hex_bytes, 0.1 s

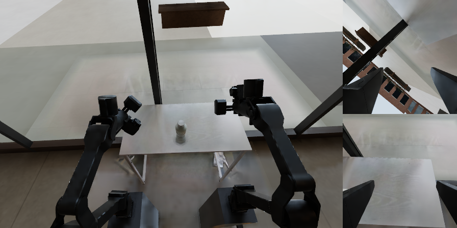R 253 505 458, -4 65 76, 100 0 5, 86. L -212 515 437, 5 55 83, -69 63 -37, 67. Camera 845, -2 78 63, 100 3 0

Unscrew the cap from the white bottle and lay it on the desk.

8008008008008008000008207FC80C81880A83E360
